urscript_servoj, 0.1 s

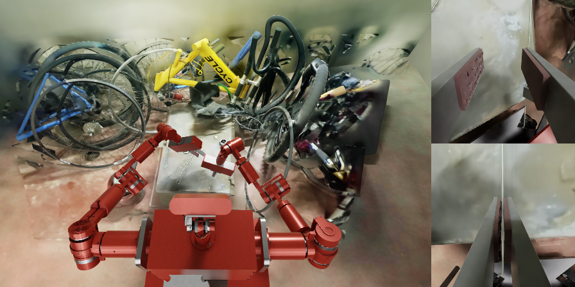R joints 157 -107 -121 -44 28 98 51, 455 -22 75, 11 18 -98, -23 -95 -20, 2. L joints -145 -97 138 -54 -56 74 -31, 549 54 132, 6 -54 -84, -20 -83 52, 34. Camera -190 -42 1325, 56 1 -83, 1 -100 0
servoj([2.7473, -1.8670, -2.1045, -0.7653, 0.4944, 1.7087, 0.8905]) # right
rq_move(250) # right
servoj([-2.5338, -1.7006, 2.4092, -0.9391, -0.9828, 1.2898, -0.5349]) # left
rq_move(163) # left

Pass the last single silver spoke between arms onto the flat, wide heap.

servoj([2.7582, -1.8908, -2.0626, -0.7839, 0.5285, 1.6689, 0.8940]) # right
rq_move(255) # right
servoj([-2.5320, -1.6986, 2.4077, -0.9344, -0.9837, 1.2877, -0.5296]) # left
rq_move(164) # left
